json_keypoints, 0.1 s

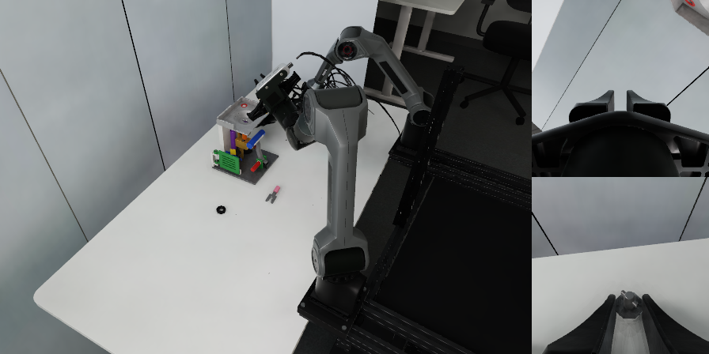R 525 -237 36, 85 -10 -51, -12 -99 0, 25. L 386 -49 310, 83 -54 12, 50 63 -59, 14. Camera -106 758 851, 37 -63 -69, -86 -51 0
{"right": {"points": [422.7, -225.0, 97.2, 527.8, -214.8, 35.8, 522.4, -259.8, 35.8]}, "left": {"points": [286.1, 16.6, 295.8, 394.2, -38.1, 299.6, 377.5, -59.3, 319.6]}}

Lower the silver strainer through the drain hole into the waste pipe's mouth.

{"right": {"points": [416.9, -228.3, 126.7, 519.3, -230.8, 63.5, 516.3, -250.6, 62.5]}, "left": {"points": [259.6, 45.1, 295.3, 361.7, -21.7, 290.2, 337.8, -44.9, 321.9]}}
